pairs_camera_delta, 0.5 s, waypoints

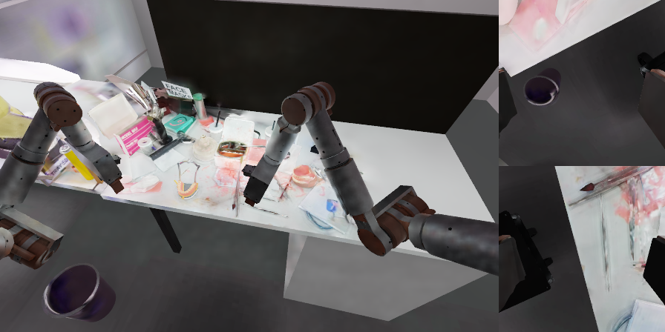R 20 66 645, -23 59 78, 43 -66 62, 72. L -412 47 704, 0 68 73, 80 44 -41, 72. Base. Head 0 47. Camera 666, 0 -68 -73

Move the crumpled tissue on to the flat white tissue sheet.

R: position x=+0 y=+0 z=+0 | L: position x=+0 y=+0 z=+0 rotation rx=+0.0 ry=+0.0 rz=-0.1 | base forward=+14 left=-7 turn_left=+0.0 | head pan=+0.0 tilt=-0.1
